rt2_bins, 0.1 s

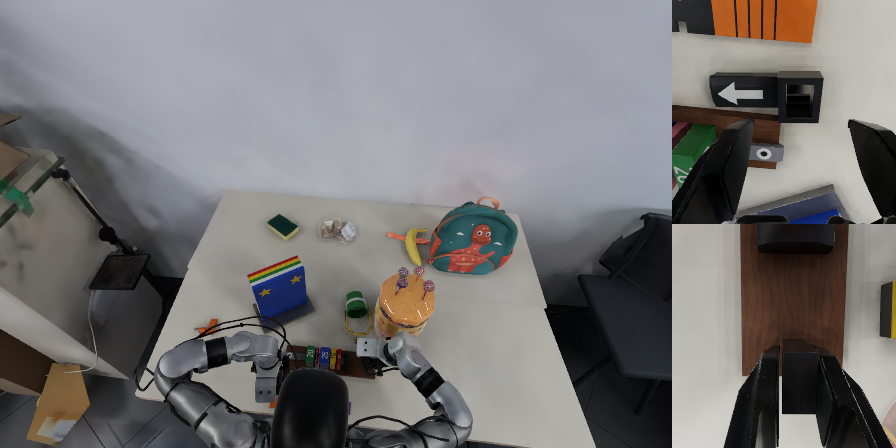R 254 -135 31, 1 42 -91, 100 -1 0, 14. L 191 126 72, 0 0 -100, -8 100 0, 57. Camera -78 -38 1030, 64 3 -77, 8 -100 3

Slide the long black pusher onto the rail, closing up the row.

0 128 128 128 128 128 128 255 128 128 128 128 128 128 78
